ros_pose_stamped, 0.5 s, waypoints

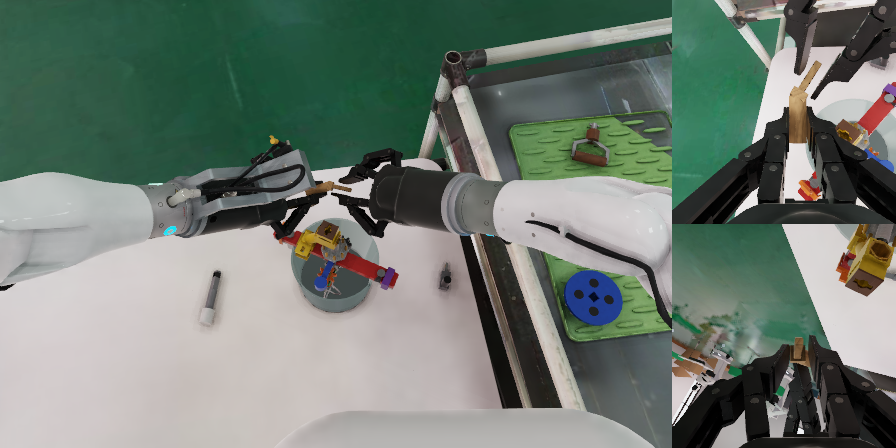R 595 -8 336, 44 58 -69, -90 22 -38, 17. L 598 30 325, 44 -59 -67, -90 -33 -29, 13. Camera 235 -3 1037, 40 1 -92, 2 -100 0
right_pose: {position: {x: 0.5952, y: -0.0081, z: 0.3361}, orientation: {x: -0.620, y: 0.679, z: 0.071, w: 0.387}}
right_gripper: {position: 0.0170}
left_pose: {position: {x: 0.5976, y: 0.0303, z: 0.3248}, orientation: {x: 0.717, y: -0.568, z: 0.390, w: 0.104}}
left_gripper: {position: 0.0130}

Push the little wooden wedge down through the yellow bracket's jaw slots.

right_pose: {position: {x: 0.5769, y: -0.0303, z: 0.3641}, orientation: {x: -0.620, y: 0.679, z: 0.071, w: 0.387}}
right_gripper: {position: 0.0169}
left_pose: {position: {x: 0.5975, y: 0.0301, z: 0.3248}, orientation: {x: 0.717, y: -0.568, z: 0.389, w: 0.104}}
left_gripper: {position: 0.0000}
